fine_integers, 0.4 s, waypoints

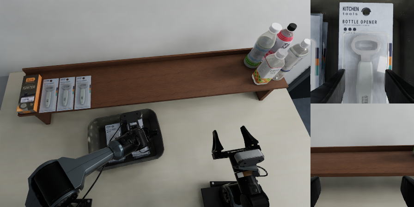R 190 -290 242, 100 6 0, 6 -100 -3, 100. L 264 39 94, 37 2 -93, 9 -100 1, 46. Camera -3 9 902, 45 -7 -89, -11 -99 2
19030,-28965,24167,-21718,-333,-21807,9980,26440,3922,9437,-30784,-1435,-5967,4561

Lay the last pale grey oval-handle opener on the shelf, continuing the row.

19033,-28970,24180,-21721,-342,-21817,9980,28102,5302,19179,-31055,-1463,-6267,3867
